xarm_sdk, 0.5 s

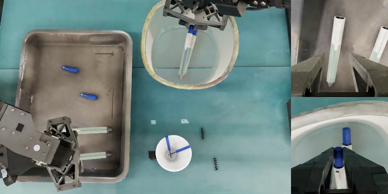R 244 -125 60, 14 -4 -99, -26 -97 1, 11. L -97 167 51, 2 0 -100, 98 22 2, 31. Camera -157 -4 812, 26 0 -97, 1 -100 0
right.set_servo_cartesian([243.5, -124.8, 60.2, 179.7, -8.2, -15.1])
right.set_gripper_position(135)
left.set_servo_cartesian([-97.0, 166.5, 50.6, 178.9, 0.1, 102.4])
left.set_gripper_position(390)

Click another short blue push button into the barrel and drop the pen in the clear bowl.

right.set_servo_cartesian([248.3, -122.9, 55.4, 180.2, -7.6, -16.1])
right.set_gripper_position(0)
left.set_servo_cartesian([-99.2, 168.7, 50.6, 179.4, 0.0, 94.9])
left.set_gripper_position(389)
